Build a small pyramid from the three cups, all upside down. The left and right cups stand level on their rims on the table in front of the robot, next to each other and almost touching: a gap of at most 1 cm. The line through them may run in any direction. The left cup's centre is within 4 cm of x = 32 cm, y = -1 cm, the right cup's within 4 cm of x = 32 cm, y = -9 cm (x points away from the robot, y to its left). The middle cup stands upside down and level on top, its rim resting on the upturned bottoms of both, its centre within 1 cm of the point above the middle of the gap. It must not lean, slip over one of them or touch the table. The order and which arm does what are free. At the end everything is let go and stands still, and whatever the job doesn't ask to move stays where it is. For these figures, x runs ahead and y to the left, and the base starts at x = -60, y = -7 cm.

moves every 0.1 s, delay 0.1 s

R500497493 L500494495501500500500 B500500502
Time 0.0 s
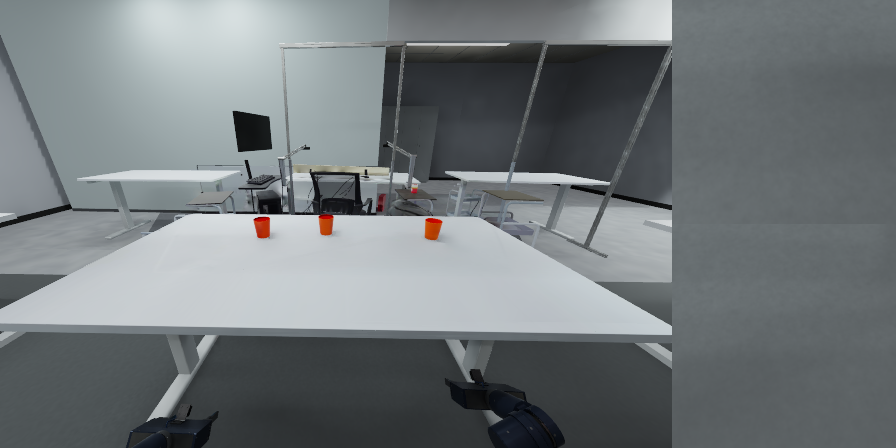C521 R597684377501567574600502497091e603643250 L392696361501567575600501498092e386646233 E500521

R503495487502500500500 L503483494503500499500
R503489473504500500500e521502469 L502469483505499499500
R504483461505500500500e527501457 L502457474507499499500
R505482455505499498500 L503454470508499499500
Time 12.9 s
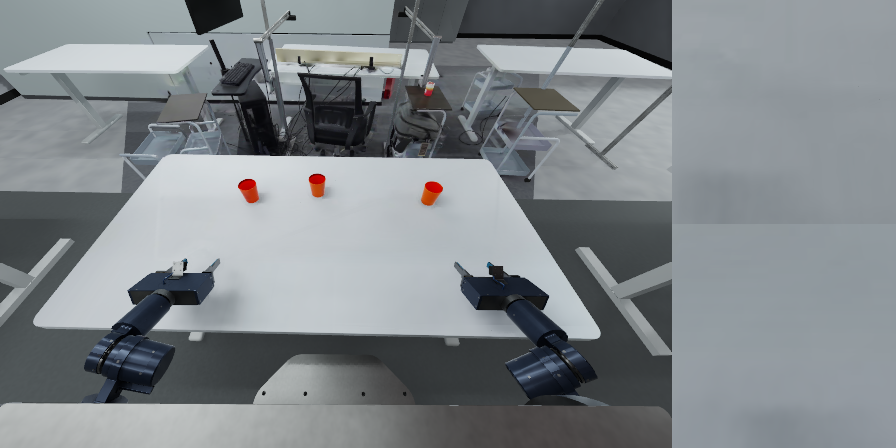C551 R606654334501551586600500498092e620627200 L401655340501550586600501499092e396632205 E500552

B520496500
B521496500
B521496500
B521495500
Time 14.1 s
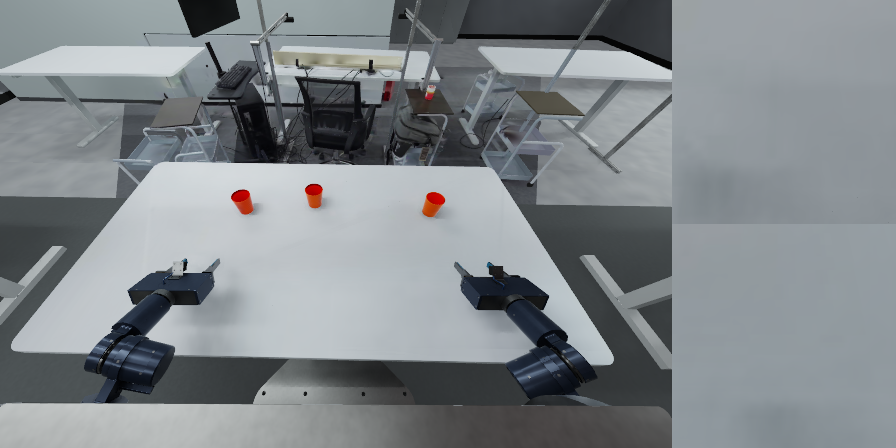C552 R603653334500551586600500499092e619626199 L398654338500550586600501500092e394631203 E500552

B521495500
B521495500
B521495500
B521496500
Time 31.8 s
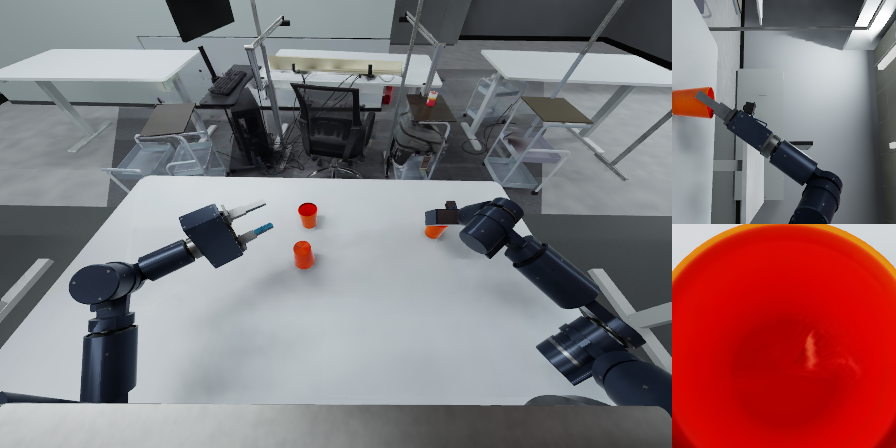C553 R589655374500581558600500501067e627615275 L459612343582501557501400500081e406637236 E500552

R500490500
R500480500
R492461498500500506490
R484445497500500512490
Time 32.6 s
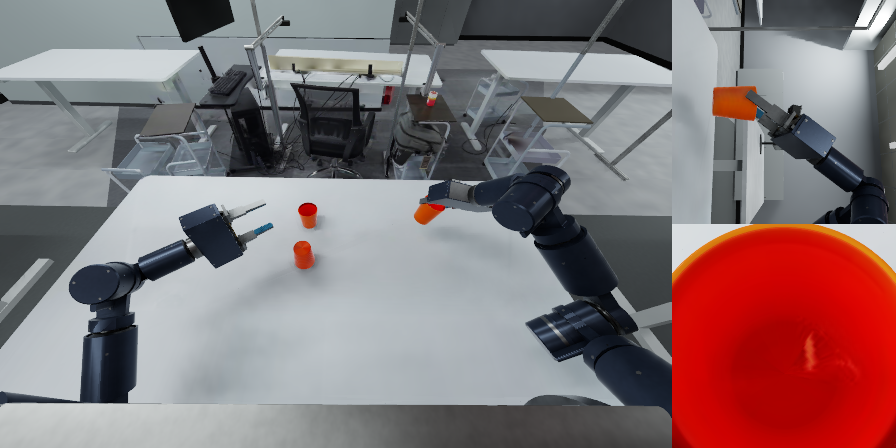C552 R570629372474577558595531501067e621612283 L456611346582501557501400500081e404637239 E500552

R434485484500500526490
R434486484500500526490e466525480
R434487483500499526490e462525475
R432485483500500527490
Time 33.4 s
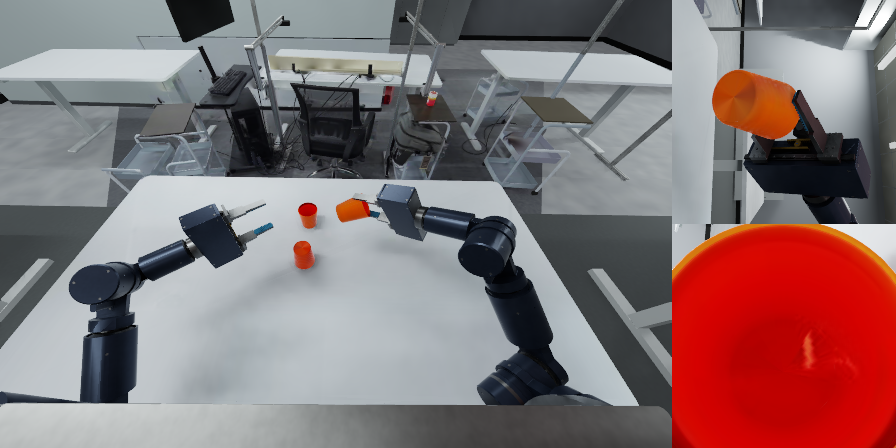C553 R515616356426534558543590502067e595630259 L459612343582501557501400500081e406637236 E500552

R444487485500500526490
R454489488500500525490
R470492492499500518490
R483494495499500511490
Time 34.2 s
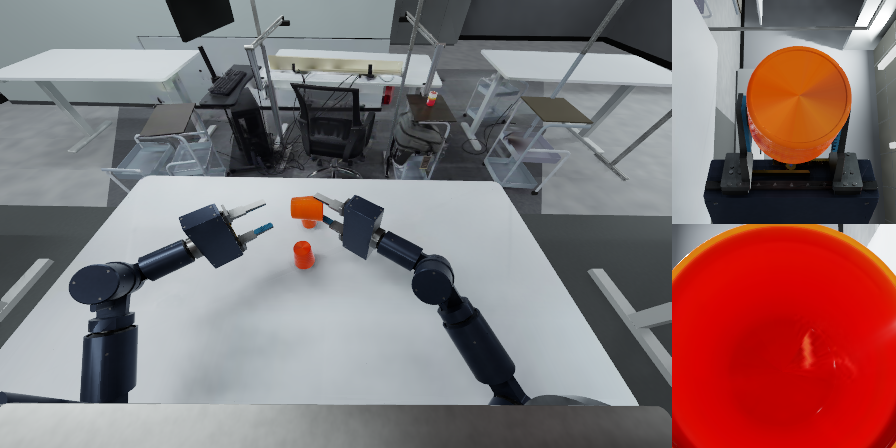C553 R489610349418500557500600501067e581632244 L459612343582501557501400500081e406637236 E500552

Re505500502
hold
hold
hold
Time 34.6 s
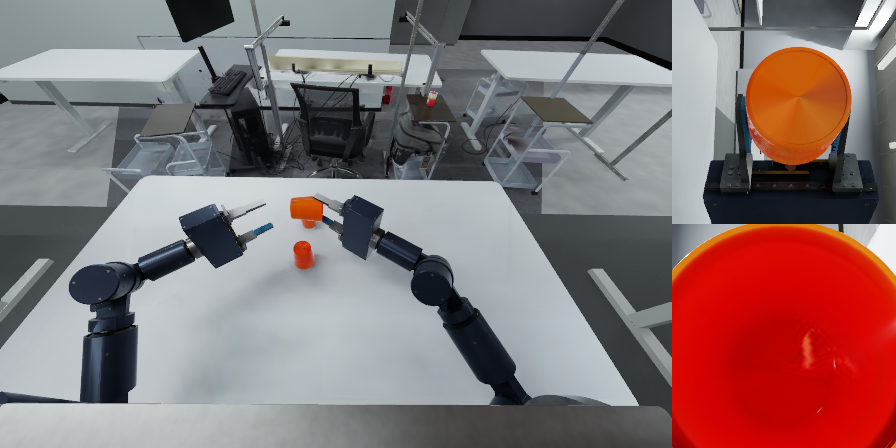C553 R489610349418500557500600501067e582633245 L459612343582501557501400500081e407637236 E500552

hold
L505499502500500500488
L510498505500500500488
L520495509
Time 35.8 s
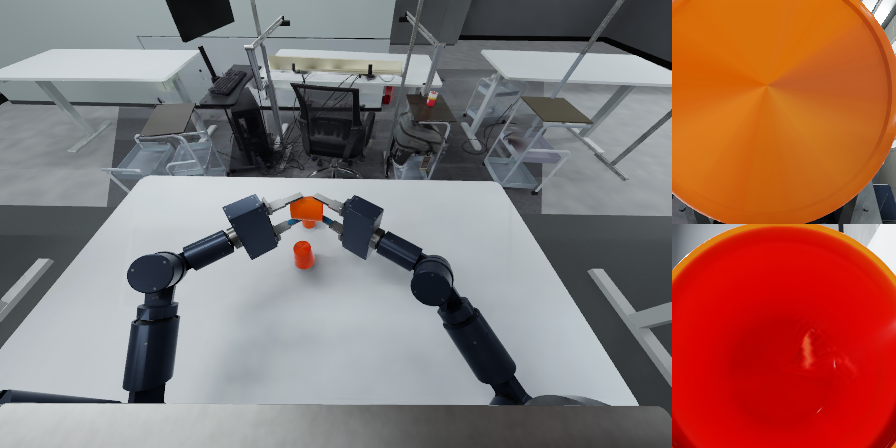C553 R489610349418500557500600501067e582633245 L481609348582500557500400500070e420635240 E500552

L501500500500500501460
L501499500500500500460
L500499500500500500460e495501500
L500500500500500500460e494501500
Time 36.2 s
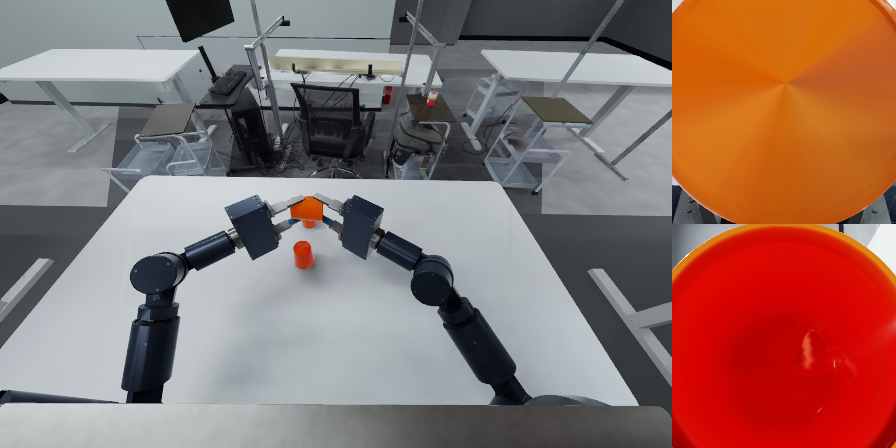C553 R489610349418500557500600500067e582633245 L481610348582501557501400501057e418636240 E500552

hold
hold
hold
R500500500500500500516
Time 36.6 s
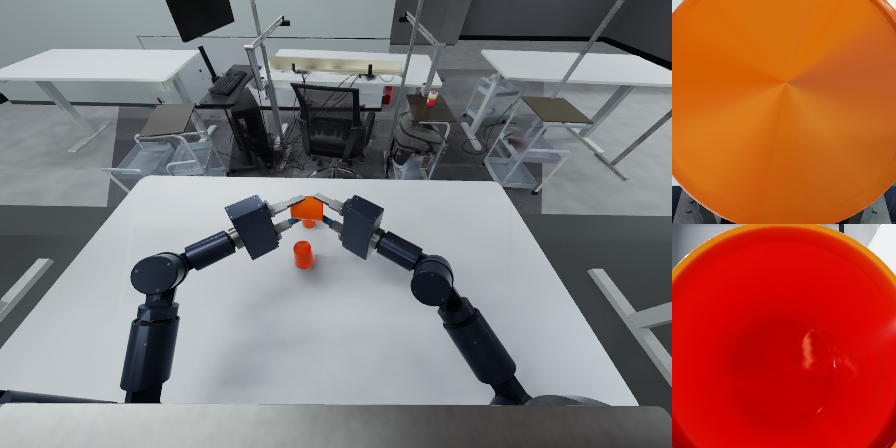C553 R489610349418500557500600501067e582633245 L481610348582501557501400501057e417636240 E500552

R500499500500500500516 L500499500
R500499500500500500510
R500500500
R507500500 L497500500e489502500
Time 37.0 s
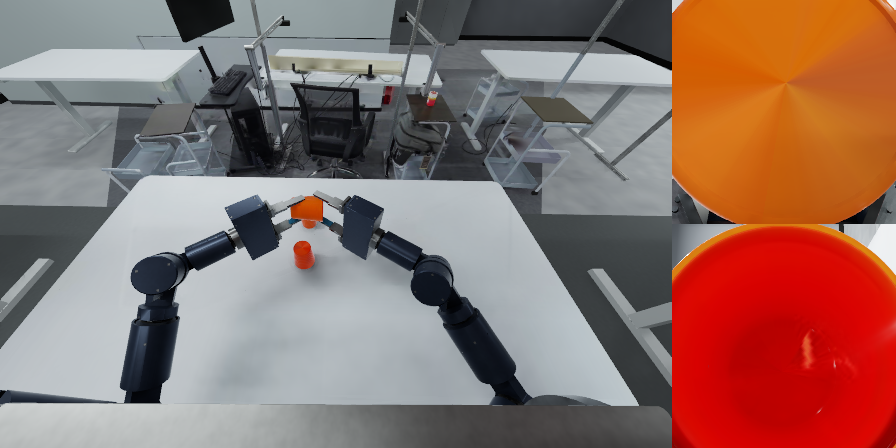C553 R489610349418500557500600501083e583633245 L481610348582501557501400500057e417636240 E500552

R514499500e517502503 L494501500e486502500
R528500498e529505501 L493507499502502503490
R540500497 L493512498504504505490
R536499491 L503514498508508509490
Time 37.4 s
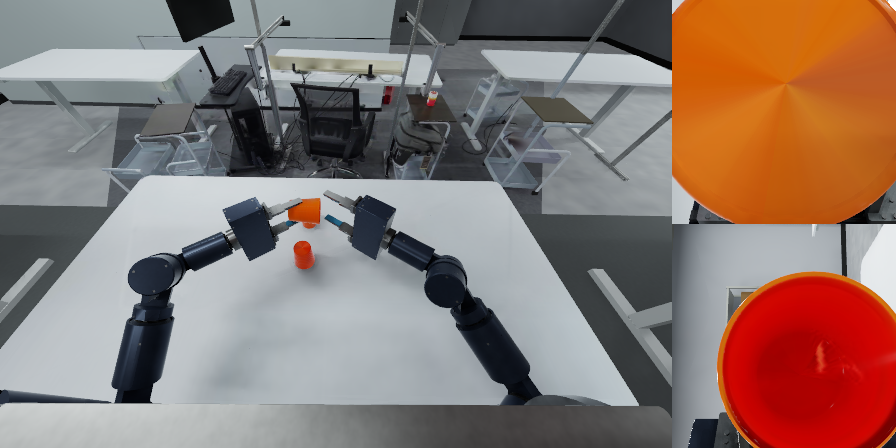C553 R497609348418499557500600501083e590634245 L479612348583502555504400498057e411637241 E500552

R529500484 L512515497512512514490
R518501486 L515513497514514516490
R509501491 L515513498514514516490
R504499496 L515513497514515516490
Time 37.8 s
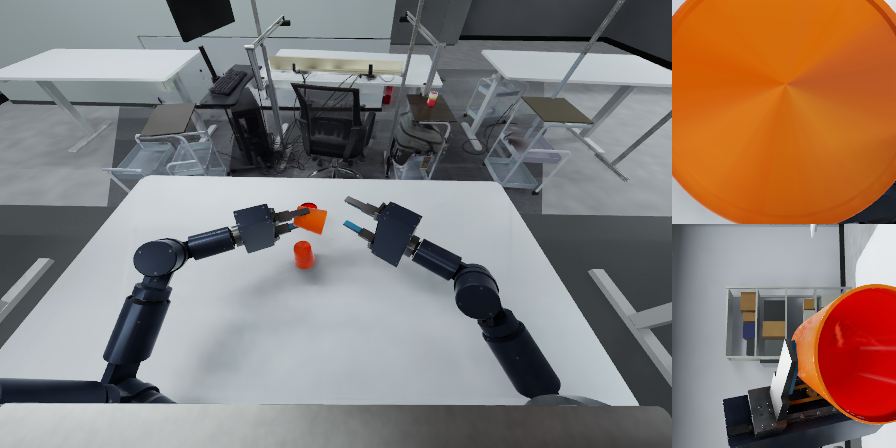C553 R508609343418499557500600501083e599636240 L483619347590511541522405478057e400635252 E500552

L515514497514515516490
L515513497514514517490
L515513497514514517490
L514514498515515516490
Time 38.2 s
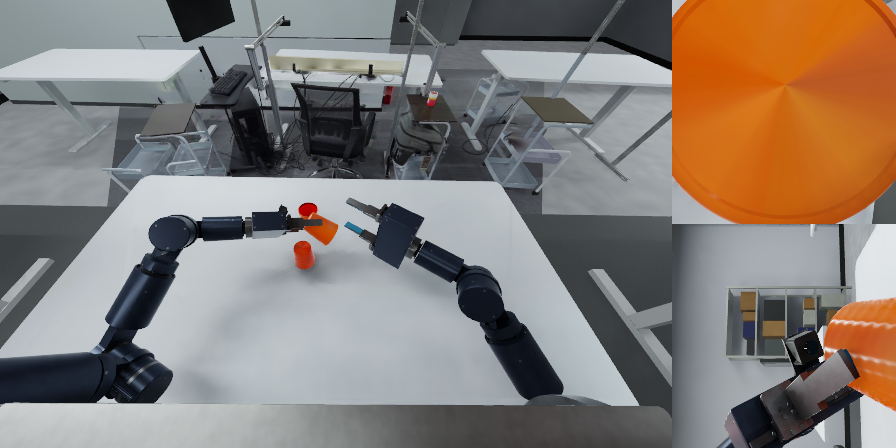C553 R508610343418499557500600501083e599636239 L491626345593530522537422449057e394628268 E500552

L513515498514514517490
L511516498514514517490
L509517499515514516490
L507518499514514516490
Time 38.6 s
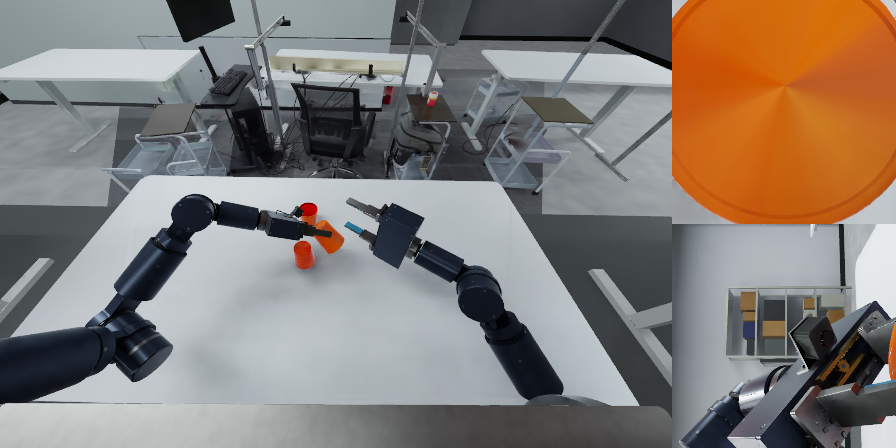C553 R509610343418499557500600501083e599636239 L495633344588547512540443428057e394621279 E500552

L505520500514514517490
L503519500515514517490
L501519500515514516490
L498520500514515517490
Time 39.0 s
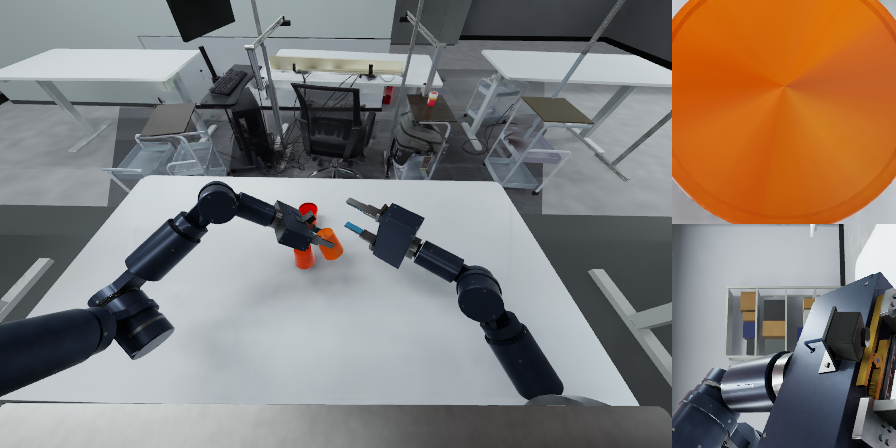C553 R509610343418499557500600501083e599636239 L497642343575566506533470410057e397613288 E500552

L497520501514515517490
L497518501512512514490
L497517501510509512490
L498514500506506507490
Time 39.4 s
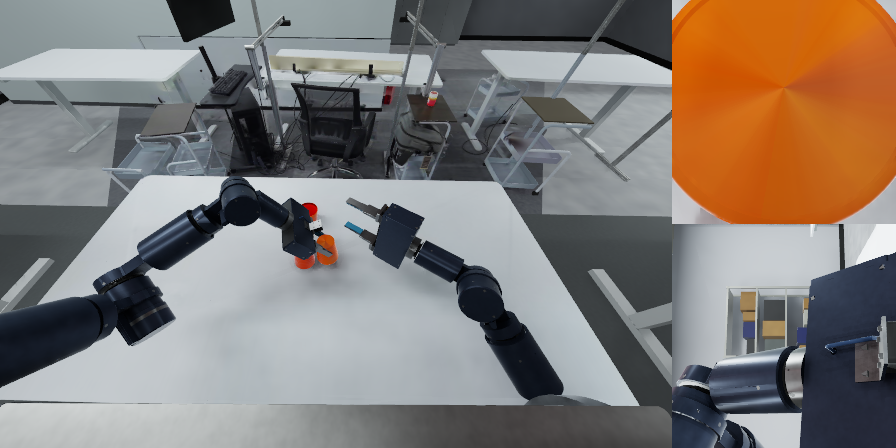C553 R509610343418499557500600501083e599636239 L496651343560580506518494402057e400607293 E500552

L499510500503502502490
L499507500e506507494
L499504500e507506494
hold
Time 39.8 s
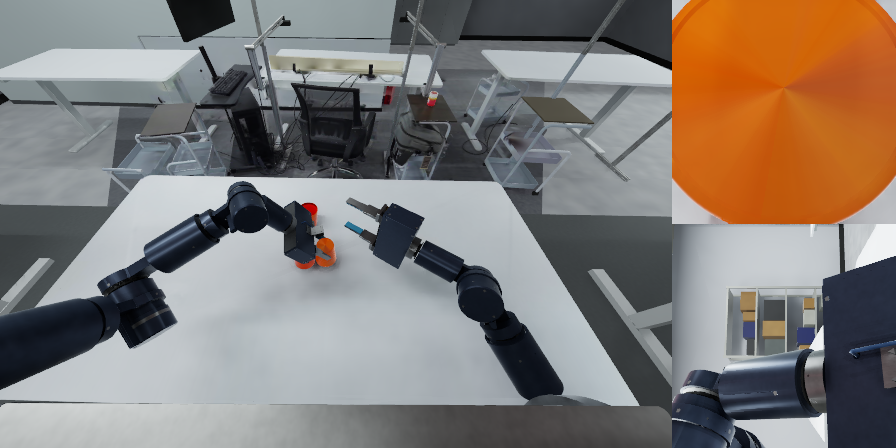C553 R509610343418499557500600501083e599636239 L495655344556582508515500401057e401608293 E500552

hold
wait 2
L500502500
L500505499
L499505499
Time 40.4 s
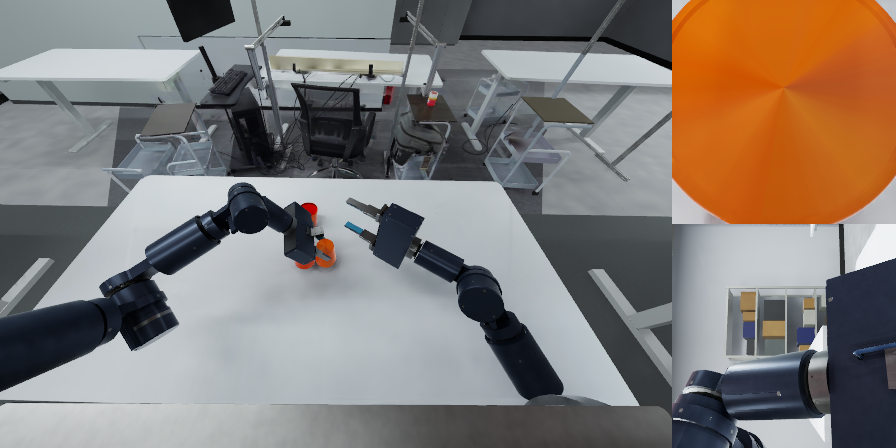C553 R509610343418499557500600501083e599636239 L495656343556582508515500401057e402609292 E500552

L499504499
L500504499
L500503499
hold
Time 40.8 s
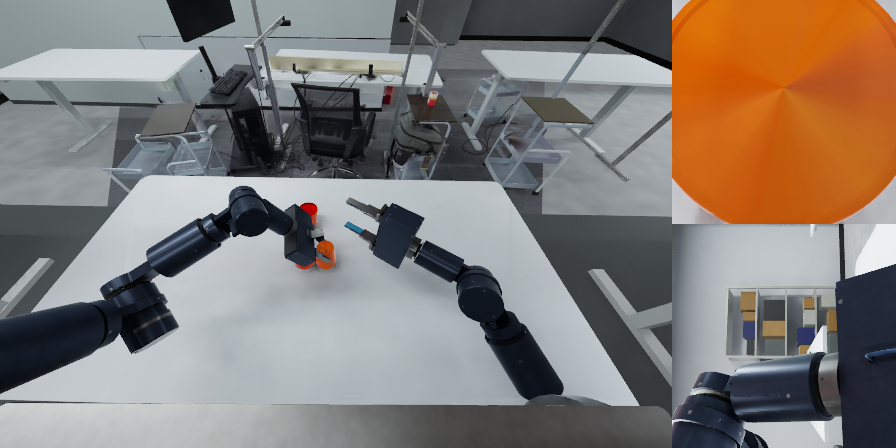C553 R509610343418499557500600501083e599636239 L495658343556582508515499401057e402610291 E500552

Le505502498
Le505502498
hold
hold
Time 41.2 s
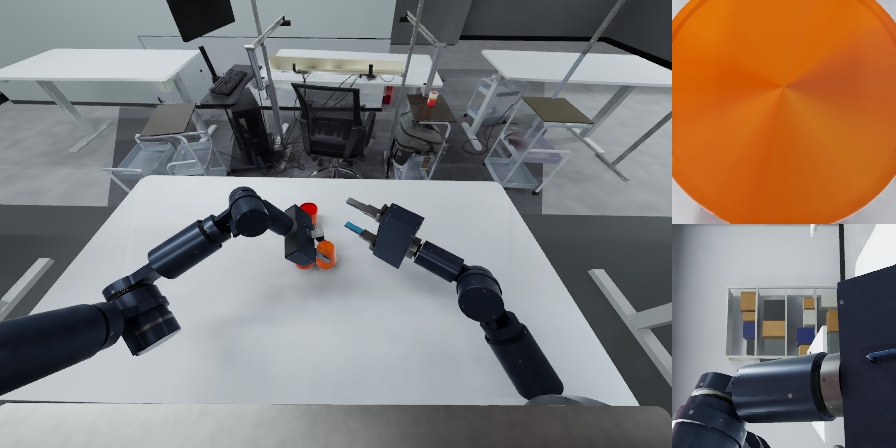C553 R509610343418499557500600501083e599636239 L495658343557582508515500401057e403611290 E500552

hold
L500499500500500500519
L500499500500500500519
L500500500500500500513
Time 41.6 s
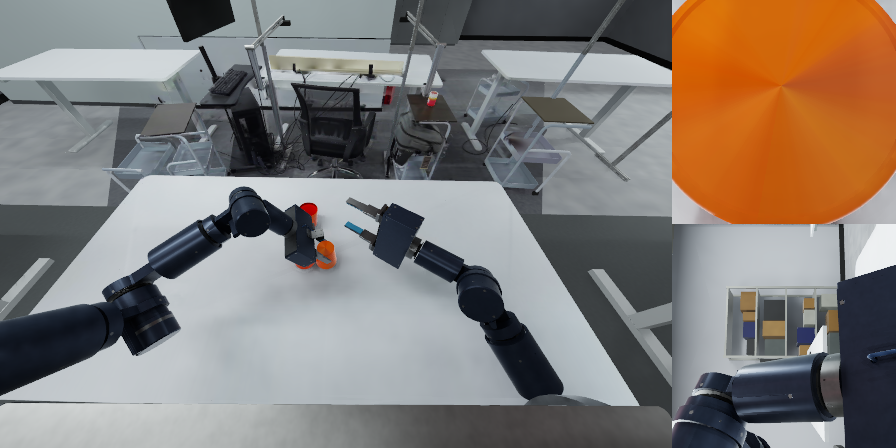C553 R509610343418499557500600501083e599636239 L495658343557582508515500401069e403611290 E500552

hold
L500495500
L500490500
L500479500500500500510
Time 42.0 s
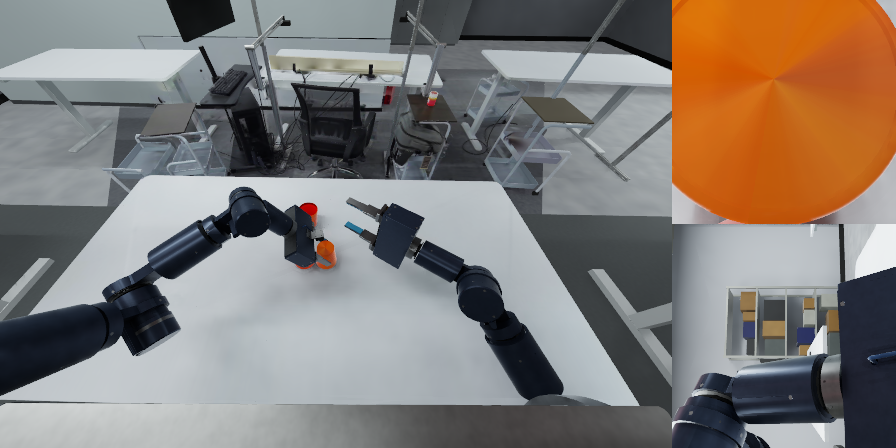C553 R509610343418499557500600501083e599636239 L495657343556582508514500401075e403610291 E500552

L500470501500499500510
L497466507500493500500
L494466511500487500500
L488477522500483501500
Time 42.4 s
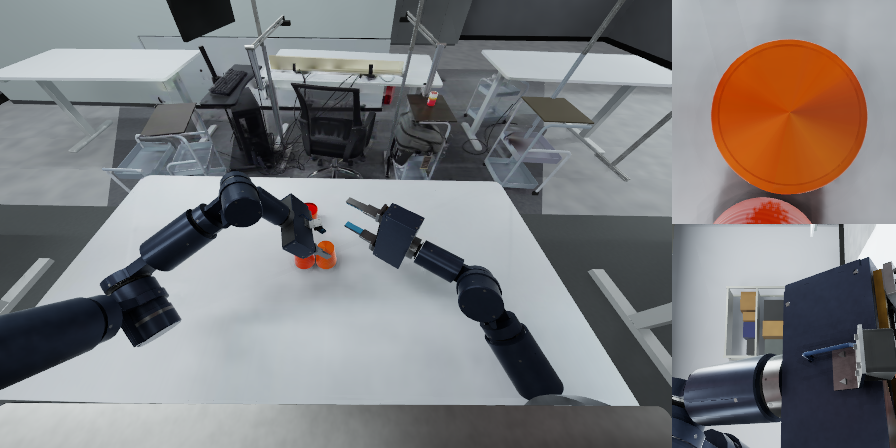C553 R509610343418499557500600501083e599636239 L494645344555582512522499403086e403607293 E500552

L484489530500480500500e505501499
L483497532501479500500e505505496
L483503533500479500500
L482504534500479500500
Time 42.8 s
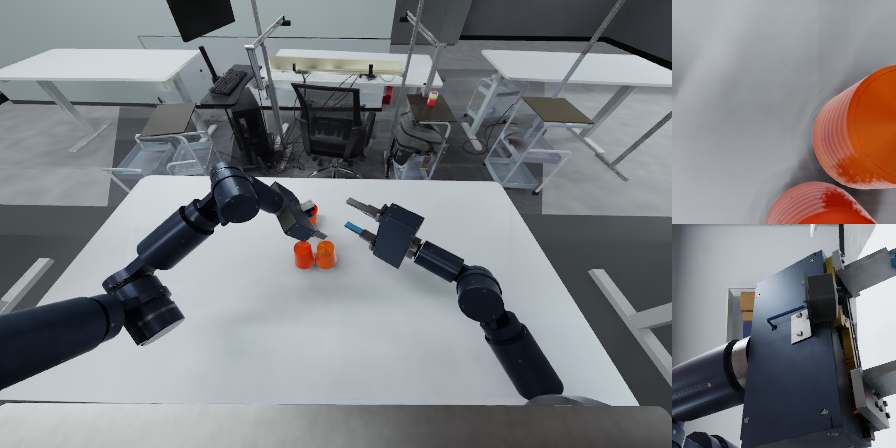C553 R509610343418499557500600501083e599636239 L487641357549583528551500414086e404607293 E500552

L482504534500479500500
L483504532500480500500
L483503532501480500500
L485502527501480500500
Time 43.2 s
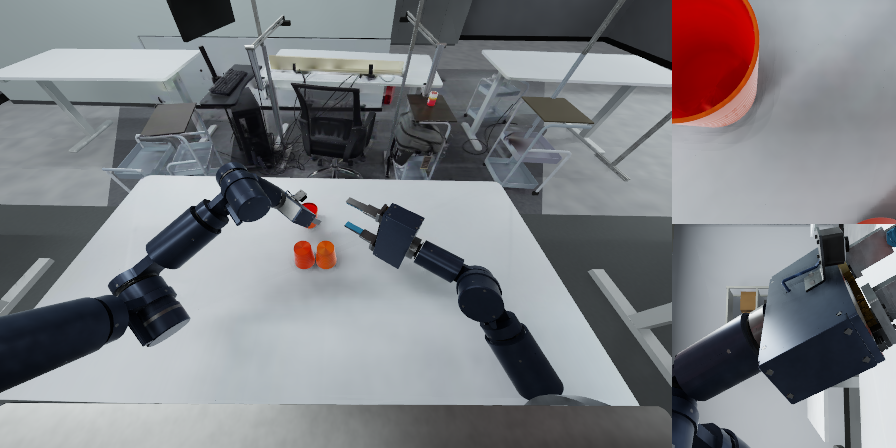C553 R509610343418499557500600501083e599636239 L479643371537583542575500434086e407607293 E500552

L489501522500481500500
L493501515500486500500
L496500508500492500500
L498499504500496500500
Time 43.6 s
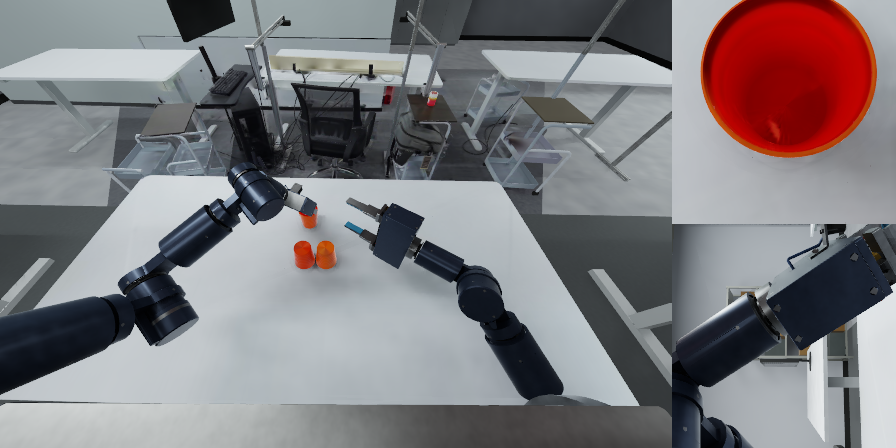C553 R509610343418499557500600501083e599636239 L475644379526583550589500454086e412606293 E500552

hold
hold
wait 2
L502504502
L505507504
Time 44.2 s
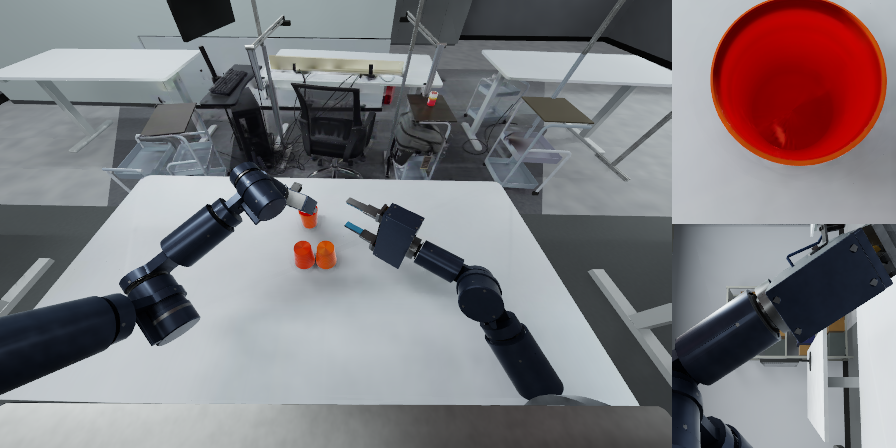C553 R509610343418499557500600501083e599636239 L475645380524583550590500456086e413606293 E500552

L508512507
L509516508
L506517506
L503516504
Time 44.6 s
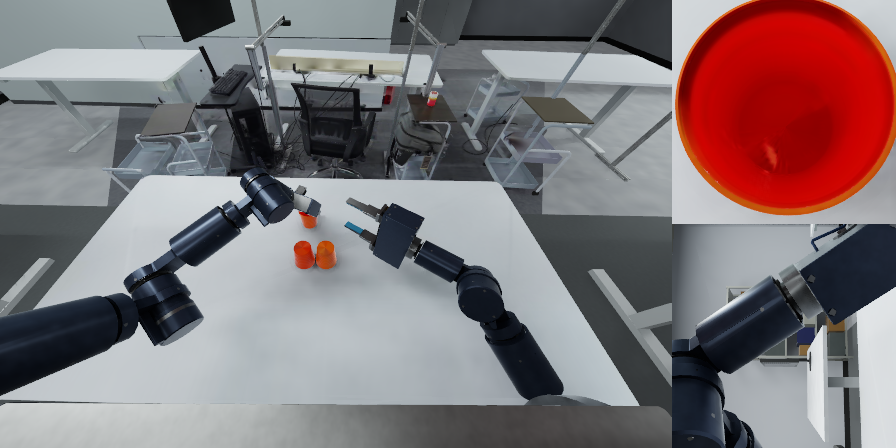C553 R509610343418499557500600501083e599636239 L477651383524583551590500457086e415605293 E500552

L502511502
L501505501
L500502501500500500460
L500501500500500500460
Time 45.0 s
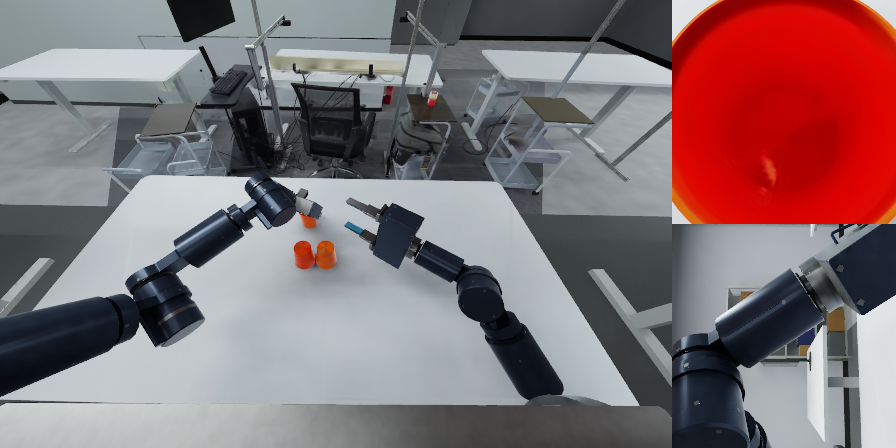C553 R509610343418499557500600501083e599636239 L478654384524583551590500457077e416605293 E500552

L500500500500500500460
L500500500500500500460
L500500500500500500460
hold
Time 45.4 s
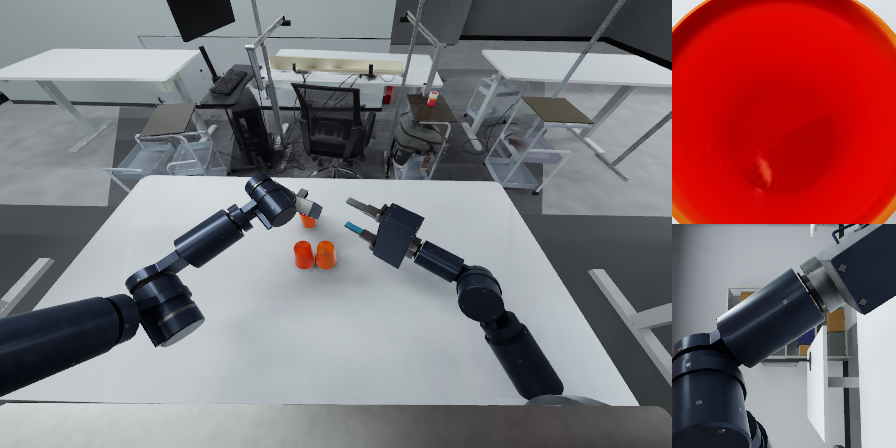C553 R509610343418499557500600501083e599636239 L478654384524583551590500457068e416605293 E500552

L500494500
L500489500
L500479500499499494490
L501469500498498488490
L500465499496496482490
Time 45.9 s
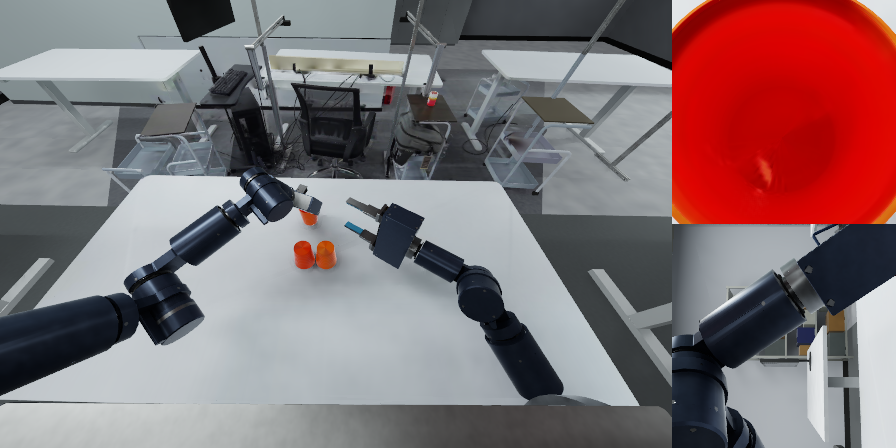C553 R509610343418499557500600501083e599636239 L479648384529581550590494458068e415605293 E500552

L501463498494494477490
L501464494494494474490
L500466490494494474490
L499469484493494474490
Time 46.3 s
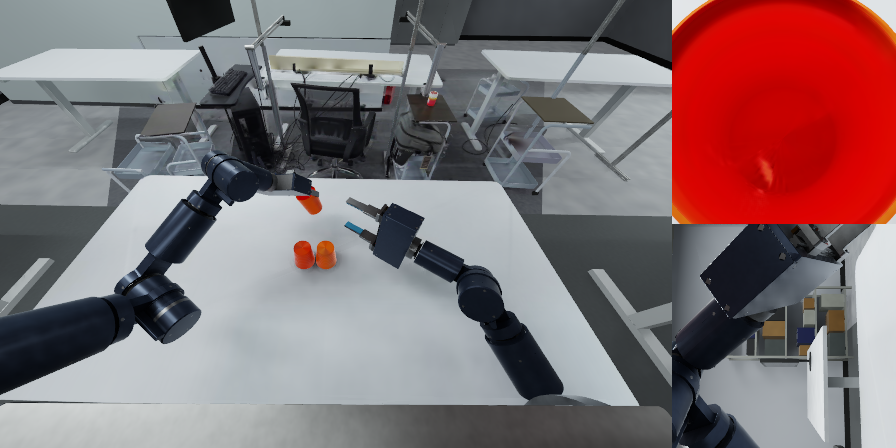C553 R509610343418499557500600501083e599636239 L479632383552571548585460467068e410609290 E500552

L500470480494494474490
L500475476494494475490
L499477473494494474490
L499483469494494474490
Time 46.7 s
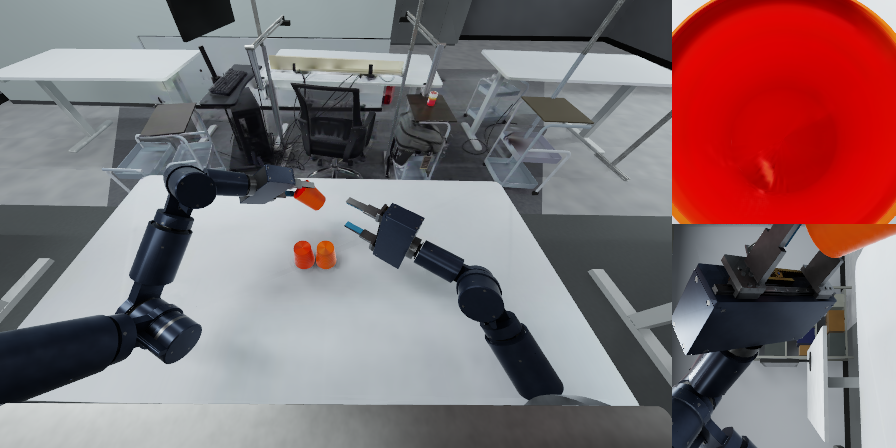C553 R509610343418499557500600501083e599636239 L479620373572550548565427479068e409619280 E500552

L499487467494494475490
L499491466493494474490
L498492465493494473490
L498495470494495475490
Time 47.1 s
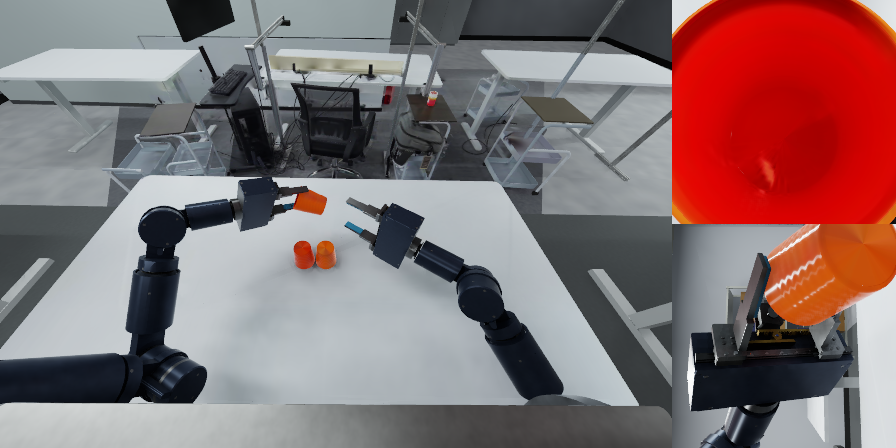C553 R509610343418499557500600501083e599636239 L479614359582524552533406491068e414630260 E500552

L499496475494495476490
L499497483495496483490
L499498490497497489490e498505477
L500499496499498495490e493503489
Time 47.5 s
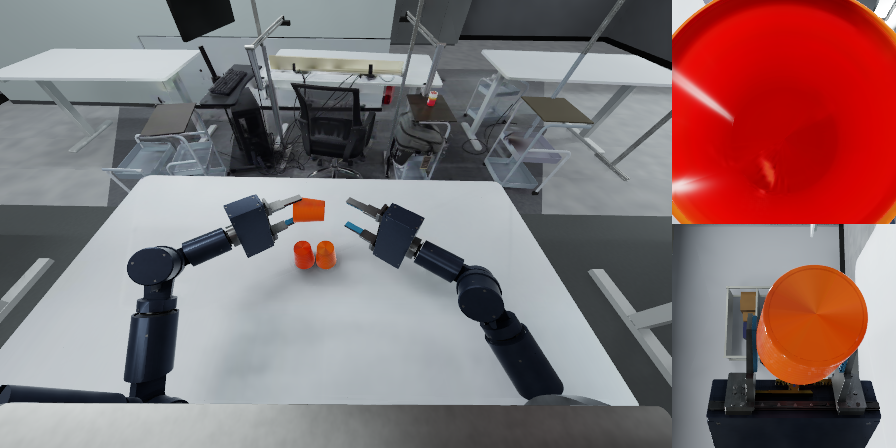C553 R509610343418499557500600501083e599636239 L479612350582503556504400500068e419635242 E500552

hold
hold
hold
hold
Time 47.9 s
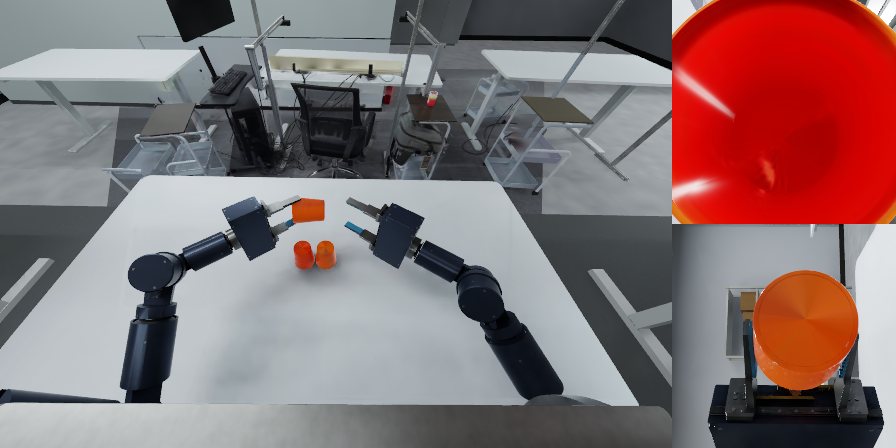C553 R509610343418499557500600501083e599636239 L479612349582501557501400501068e418636240 E500552

R495500503500500500488
R490502506500500500488
R481503511500500500495
R473504515
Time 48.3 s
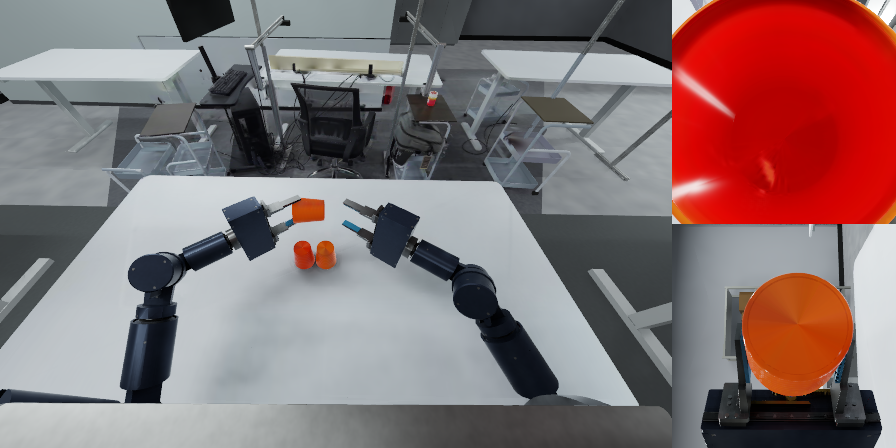C553 R506611345418500557500600500073e597636241 L479612349582501557501400501068e418636240 E500552

R469501511
R468499506
R473499502
R478499500
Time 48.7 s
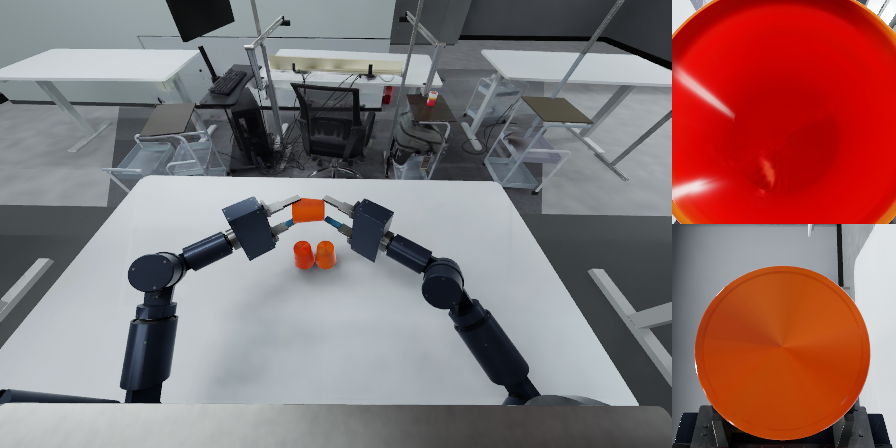C553 R493612348418500557500600500072e588634245 L479612349582501557501400501068e418636240 E500552

R485499500
R491498500
R496499500500500500460
R499499500500500500460
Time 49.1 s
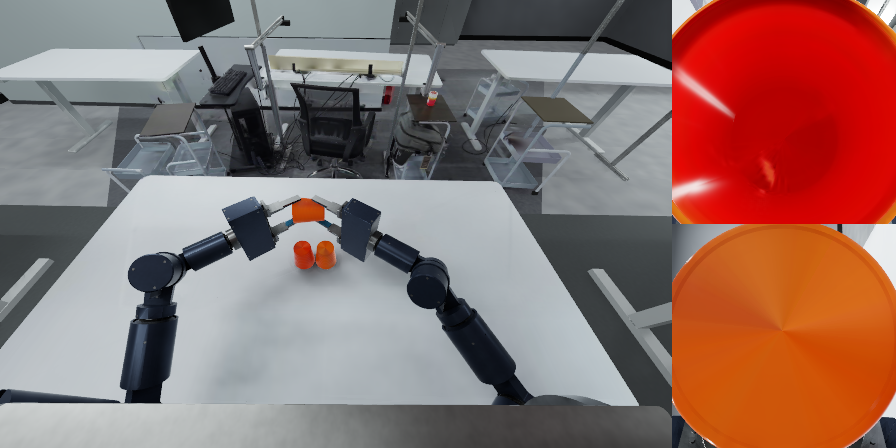C553 R488612349418500557500600501064e583633245 L479612349582501557501400501068e418636240 E500552

R500499500500500500460
R500499500500500500460
R500499500500500500460
hold
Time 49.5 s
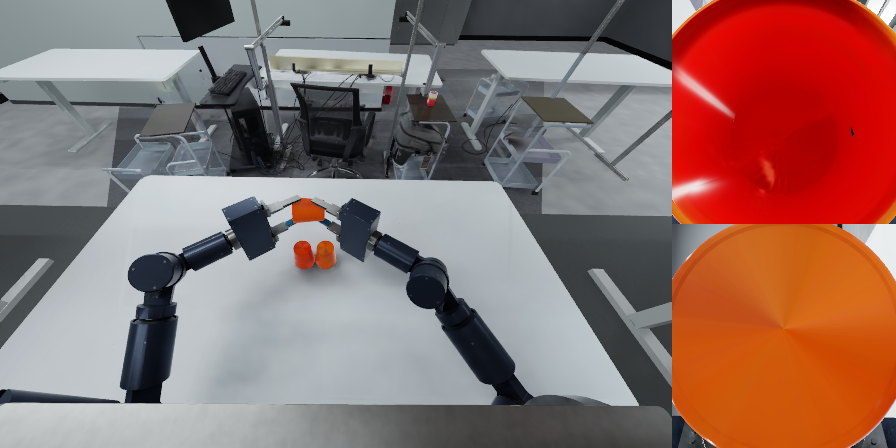C553 R487612349418500557500600501057e583633245 L479612349582501557501400500068e418636240 E500552

L500499500500501500514
L500499500500501500514
L500500500500500500509
hold
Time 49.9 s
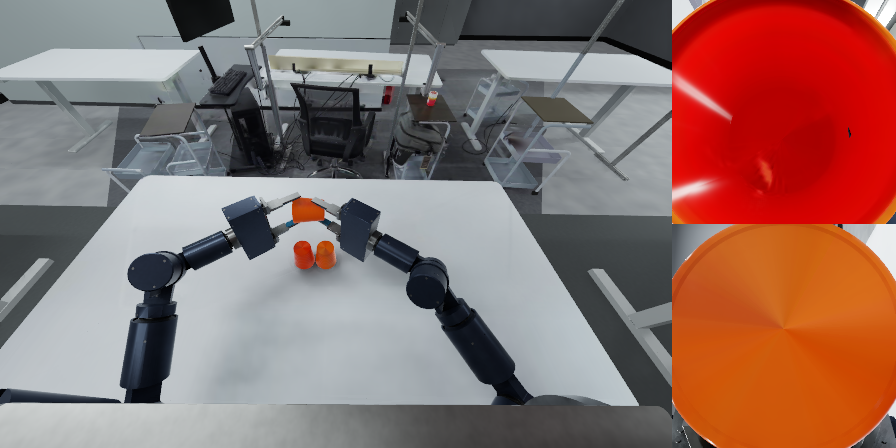C553 R487612349418500557500600501057e583633245 L479612349582501557501400500082e417636240 E500552

R501500500 L494499500e485502500
R503500500 L487499500e480503501
R507502500502499497490e515501507 L475500499
R509505499503497494490e520500511 L464500498
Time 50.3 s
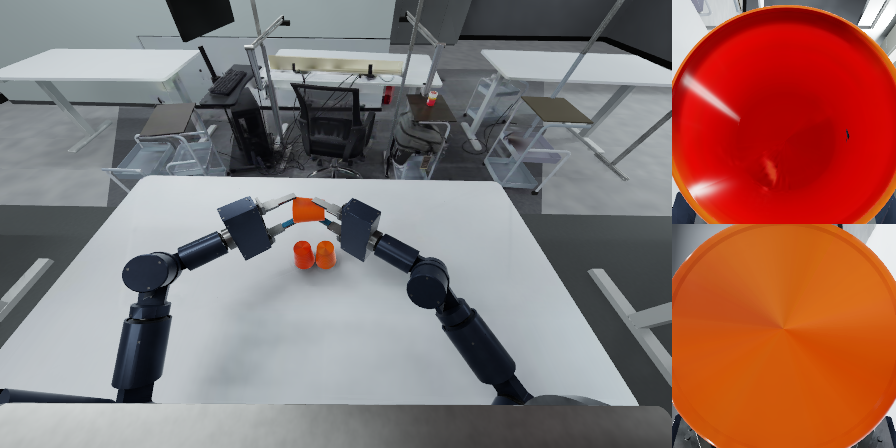C553 R488612348418500557501600501056e584633246 L474612349582501557501400501082e412637240 E500552

R505508498506495487490 L461500491
R499509496508493481490 L462500485
R494507496508491479490 L462500481
R492507496509491478490 L464501478
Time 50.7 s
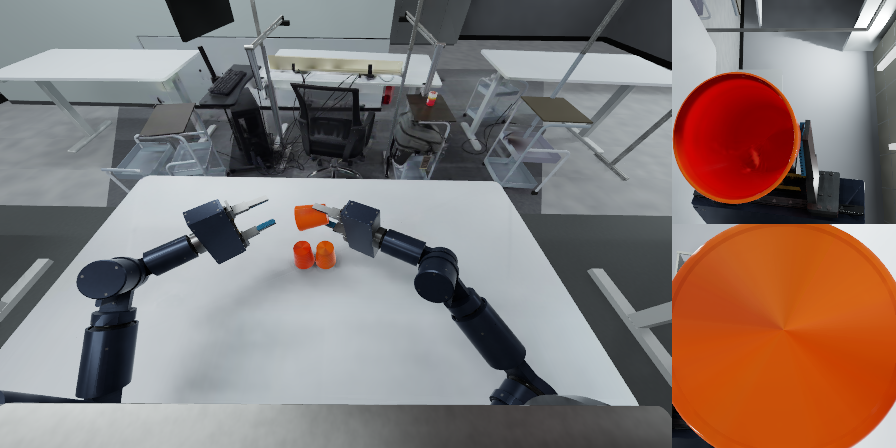C553 R489616347414514550522597511056e590631254 L458611345582501557501400500082e400637237 E500552

R492506497510491478490 L469501480
R492506498509491478490 L474500483
R493507498509491477490 L483500488
R494509498509491478490 L491501494
